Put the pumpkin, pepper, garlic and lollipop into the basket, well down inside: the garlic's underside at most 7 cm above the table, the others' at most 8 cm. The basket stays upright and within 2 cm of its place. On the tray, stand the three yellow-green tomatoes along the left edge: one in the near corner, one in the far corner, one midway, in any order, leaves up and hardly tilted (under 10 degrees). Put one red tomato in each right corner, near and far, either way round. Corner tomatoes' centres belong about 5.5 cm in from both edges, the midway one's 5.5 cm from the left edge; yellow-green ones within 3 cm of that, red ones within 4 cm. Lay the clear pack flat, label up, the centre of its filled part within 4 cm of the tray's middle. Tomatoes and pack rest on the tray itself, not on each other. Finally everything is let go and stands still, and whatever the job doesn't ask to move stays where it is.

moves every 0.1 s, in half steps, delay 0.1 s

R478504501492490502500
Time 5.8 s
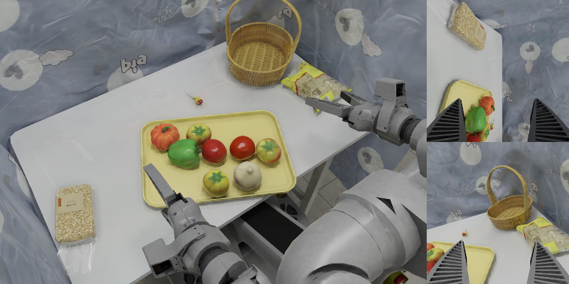C553 R573678425451540577587529540119e659642288 L468679351449537578477407529119e569640225

R456506502486480505500
R434502503482474507500
R428502503480472507500
R428504505480472505500e498596656
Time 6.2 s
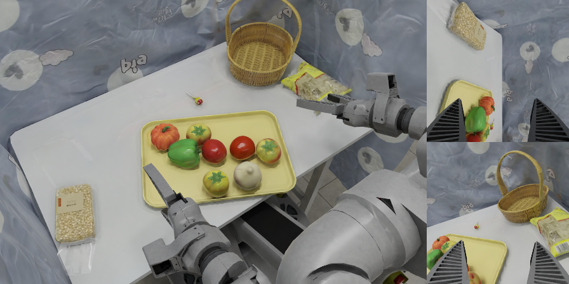C553 R564681425440547564580538547119e659654301 L468679351449537578477407529119e569640225

R428504507478472503500e499576670
R432506507478472499500
R434504509480474497500
R434504503480476493500
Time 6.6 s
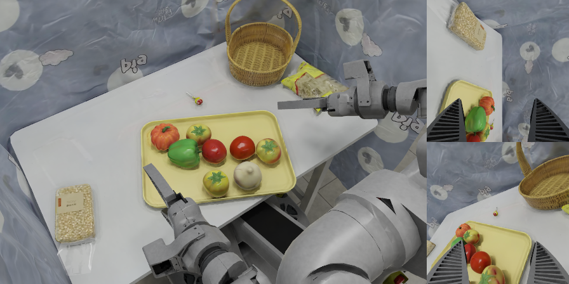C553 R550683424428556541569550553119e659667334 L468679351449537578477407529119e569640225

R434504495480478489500
R446502490483484479490e525438669
R457500486487490471490e527406673
R475502481495494464488
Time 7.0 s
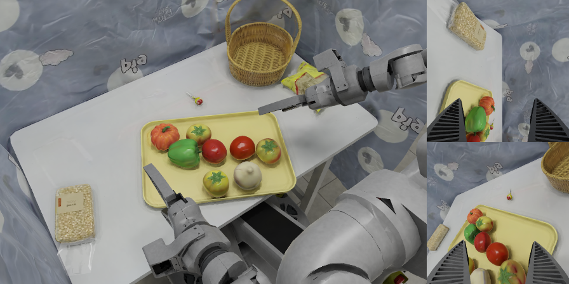C553 R536685419430568519566553554111e660661366 L468679351449537578477407529119e569640225

R487496482500496462493
R497490474505496464488e494336648
R511484484511498464492e487312631
R532482491513498473486e493336584
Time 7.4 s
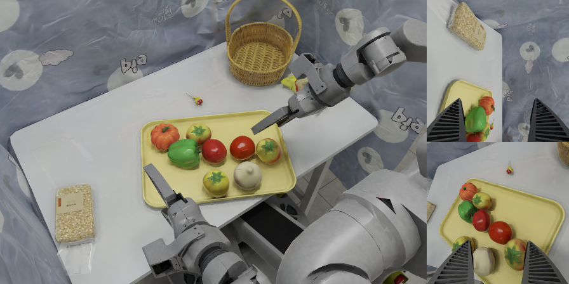C553 R533690407449585511575538555094e660639393 L468679351449537578477407529119e569640225

R526474503513502479490e492364558
R542476496511502484500e505372534
R532470505513508483500e497372530
R523466513512508490500e487370531
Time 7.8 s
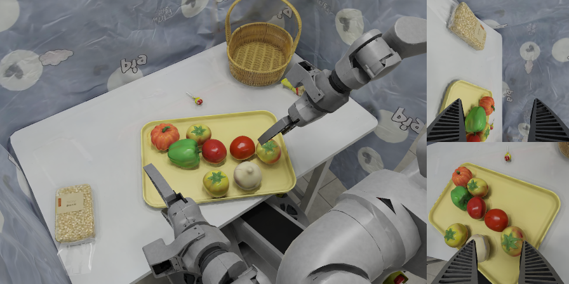C553 R537693403458590511576528558081e658624403 L468679351449537578477407529119e569640225

R526476505514508487500e483368529
R534484497514506487500e481368527
R542492494515506485500e479370525
R540492502516506487500e485380521
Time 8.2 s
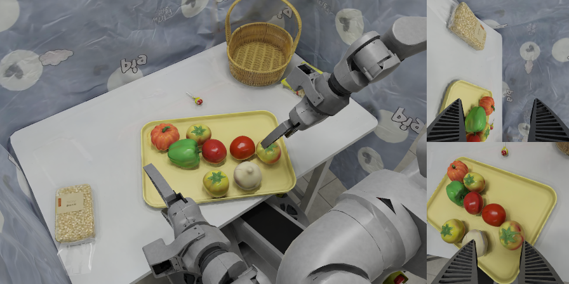C553 R539694400463592511578524557081e656614406 L468679351449537578477407529119e569640225

R535498515516504489500e483394519
R523502525516504493500e483412517
R505500530514502497500e481436517
R487494521508500502500
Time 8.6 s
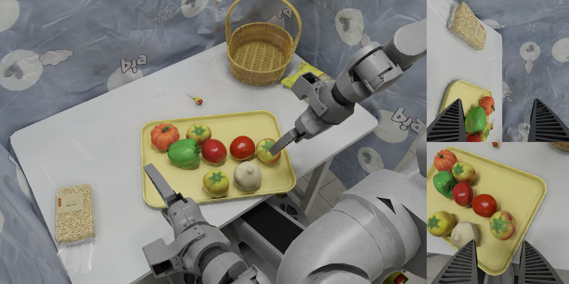C553 R544697399469594517581516556081e653602410 L468679351449537578477407529119e569640225

R492506506
R498512504
R500516500e479462513
R500516498e473452515
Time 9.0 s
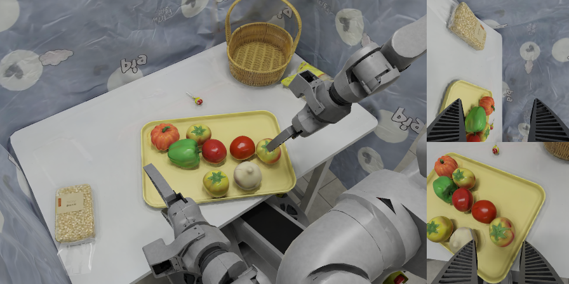C553 R543698400469593518581516557081e651598412 L468679351449537578477407529119e569640225

R492500512
R496500506
Re490490504
Re490490504
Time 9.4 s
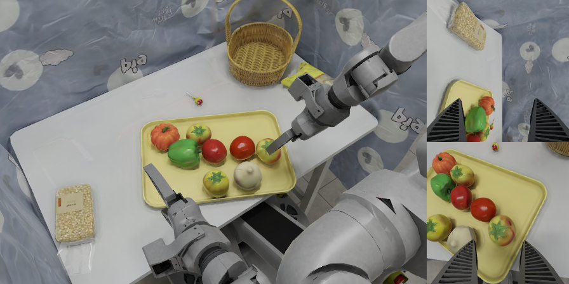C553 R543699400469593519581516557081e648593413 L468679351449537578477407529119e569640225

R498500504
hold
hold
hold
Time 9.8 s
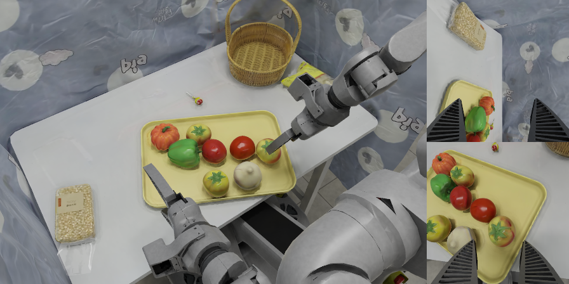C553 R543699401469593519581516557081e647591414 L468679351449537578477407529119e569640225

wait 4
R494516506500492498508
R488532512500484498508
R489542518500476498500
R491542520500472500500
R493550514500482498500
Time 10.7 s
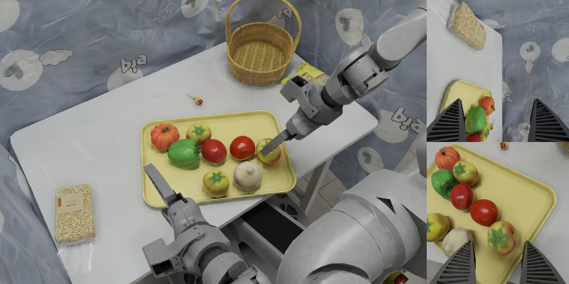C553 R539706405466593514571516568088e643591415 L468679351449537578477407529119e569640225

R488556506500494498500e463516520
R484552501
R486548501
R490528498500498500495
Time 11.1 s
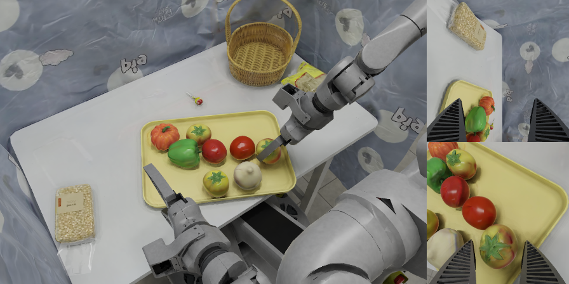C553 R536716407466593514570515570088e639593418 L468679351449537578477407529119e569640225

R496510494500498500495
R496500496500498500492
R496500498500500500492
R496500498500500500492
